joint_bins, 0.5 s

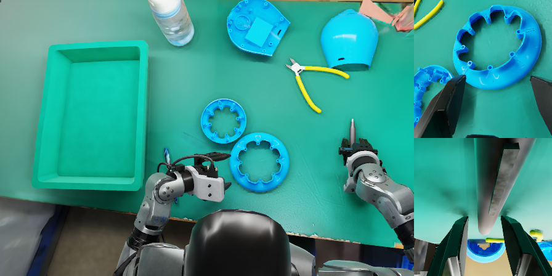R joints -9 -62 19 -19 -101 -31 33, 257 -229 11, 60 0 -80, 0 100 0, 31. L joints 8 33 -5 -40 19 8 -67, 167 61 51, 25 -73 -63, -93 -2 -36, 64. Camera 151 1 851, 11 14 -98, 6 -99 -13

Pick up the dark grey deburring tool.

123 120 140 128 134 141 131 93 135 106 125 121 125 166 134 255
